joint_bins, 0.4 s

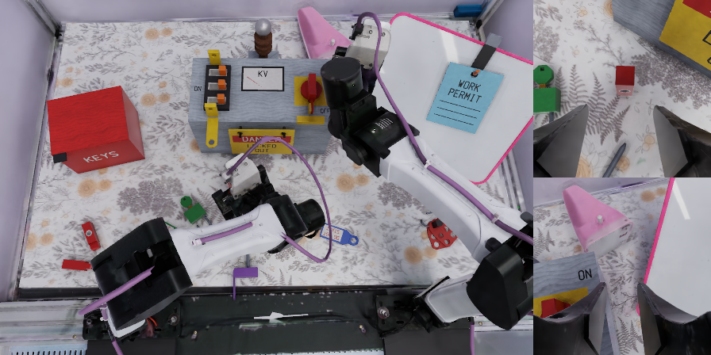R joints 32 95 74 -7 43 20, 447 -150 237, 91 -24 -34, -25 -97 1, 29. L joints -64 111 73 -64 -63 -104, 260 82 88, 76 47 -44, 53 -85 0, 56. Camera 22 27 893, 31 -1 -95, -3 -100 0

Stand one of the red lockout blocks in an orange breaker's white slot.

128 128 128 128 128 128 86 132 127 121 146 128 140 164
